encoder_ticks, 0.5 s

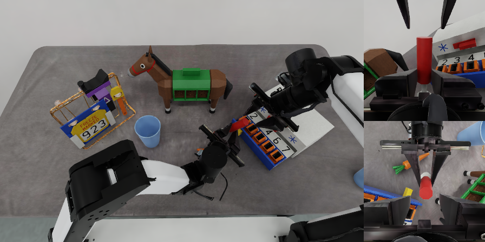R joints 5 91 82 -70 -26 42, 309 -194 187, 13 46 -88, 52 72 46, 45. L joints -65 123 61 54 -32 -155, 318 -154 119, 83 -53 -14, -53 -71 -46, 22. Camera -5 8 695, 52 -1 -85, -1 -100 0
2108,3078,2975,1257,1751,2521,45,1312,3447,2744,2663,1684,279,22

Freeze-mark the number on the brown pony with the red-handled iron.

2125,3082,2943,1300,1755,2541,46,1312,3451,2744,2666,1680,279,0
